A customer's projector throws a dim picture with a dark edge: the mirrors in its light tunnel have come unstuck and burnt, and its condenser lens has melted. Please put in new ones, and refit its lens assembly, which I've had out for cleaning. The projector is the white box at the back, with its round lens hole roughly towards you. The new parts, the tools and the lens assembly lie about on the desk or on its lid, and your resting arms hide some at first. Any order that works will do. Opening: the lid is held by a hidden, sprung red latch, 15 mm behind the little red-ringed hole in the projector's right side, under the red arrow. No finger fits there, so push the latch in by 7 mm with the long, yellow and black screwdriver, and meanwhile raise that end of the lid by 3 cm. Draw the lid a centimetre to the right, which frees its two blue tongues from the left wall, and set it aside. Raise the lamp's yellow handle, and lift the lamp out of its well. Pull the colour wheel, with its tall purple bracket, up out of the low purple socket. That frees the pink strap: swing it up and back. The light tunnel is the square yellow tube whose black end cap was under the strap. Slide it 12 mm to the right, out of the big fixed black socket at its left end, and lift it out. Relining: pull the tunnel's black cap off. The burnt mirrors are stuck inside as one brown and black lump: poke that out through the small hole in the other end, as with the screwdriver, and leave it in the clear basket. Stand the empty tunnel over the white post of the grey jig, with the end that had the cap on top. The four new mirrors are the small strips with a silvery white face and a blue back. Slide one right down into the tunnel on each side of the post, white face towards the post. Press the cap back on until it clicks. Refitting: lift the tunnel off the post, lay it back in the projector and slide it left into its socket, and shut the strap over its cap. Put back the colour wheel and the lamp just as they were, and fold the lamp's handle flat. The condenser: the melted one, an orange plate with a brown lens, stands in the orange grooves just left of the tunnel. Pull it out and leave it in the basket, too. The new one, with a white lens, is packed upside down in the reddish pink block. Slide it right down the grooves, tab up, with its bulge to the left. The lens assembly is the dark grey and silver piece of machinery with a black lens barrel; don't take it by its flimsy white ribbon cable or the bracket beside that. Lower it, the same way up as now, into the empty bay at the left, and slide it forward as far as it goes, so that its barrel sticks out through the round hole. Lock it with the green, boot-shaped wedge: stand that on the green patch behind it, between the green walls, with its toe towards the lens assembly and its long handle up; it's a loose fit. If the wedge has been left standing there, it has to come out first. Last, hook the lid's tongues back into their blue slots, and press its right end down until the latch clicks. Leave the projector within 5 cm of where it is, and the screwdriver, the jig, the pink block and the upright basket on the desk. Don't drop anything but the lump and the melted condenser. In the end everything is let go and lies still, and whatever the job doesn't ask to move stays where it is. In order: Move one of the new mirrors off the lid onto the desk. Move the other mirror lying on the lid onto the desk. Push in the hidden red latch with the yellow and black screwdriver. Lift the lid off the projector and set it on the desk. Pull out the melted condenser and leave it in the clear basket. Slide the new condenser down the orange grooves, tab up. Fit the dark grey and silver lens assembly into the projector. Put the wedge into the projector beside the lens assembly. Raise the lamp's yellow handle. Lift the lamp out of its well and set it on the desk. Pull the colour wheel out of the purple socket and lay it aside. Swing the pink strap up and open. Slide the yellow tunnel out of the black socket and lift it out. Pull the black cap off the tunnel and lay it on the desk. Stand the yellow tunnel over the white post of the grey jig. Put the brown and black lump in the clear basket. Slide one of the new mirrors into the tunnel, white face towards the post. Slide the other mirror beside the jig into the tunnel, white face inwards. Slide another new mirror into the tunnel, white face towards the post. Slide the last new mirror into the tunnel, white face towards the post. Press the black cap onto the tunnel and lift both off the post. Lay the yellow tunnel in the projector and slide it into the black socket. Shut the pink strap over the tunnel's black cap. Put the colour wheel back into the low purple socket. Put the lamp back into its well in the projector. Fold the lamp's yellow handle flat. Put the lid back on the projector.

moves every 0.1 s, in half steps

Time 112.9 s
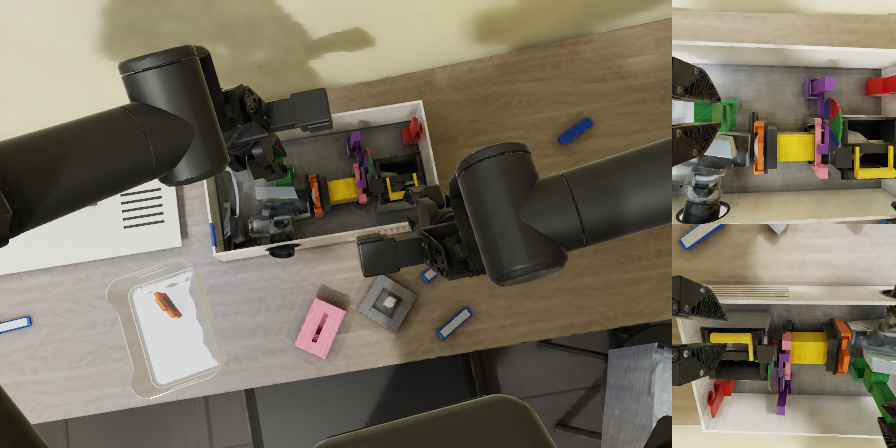C581 R528718292484591538485459590021e602617275 L477721307521598502516499401020e421607254

L498516498
L498516500
L498514500
L498514500
